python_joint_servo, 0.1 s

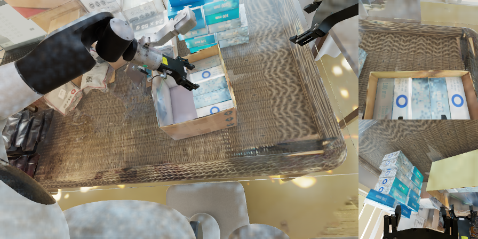R joints 134 82 -116 -85 -142 -29 -74, 470 -397 319, 47 44 -77, -83 51 -22, 69. L joints -109 12 110 -76 -85 42 -32, 461 -111 207, 7 -54 -84, -99 -15 1, 68. Camera 107 -211 718, 37 25 -89, -2 -96 -28
right.servo_j([2.333, 1.428, -2.022, -1.476, -2.486, -0.515, -1.286])
right.gripper.move(0.069)
left.servo_j([-1.897, 0.213, 1.925, -1.320, -1.478, 0.729, -0.553])
left.gripper.move(0.068)

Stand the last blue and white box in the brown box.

left.servo_j([-1.929, 0.230, 1.918, -1.330, -1.481, 0.747, -0.575])
left.gripper.move(0.069)
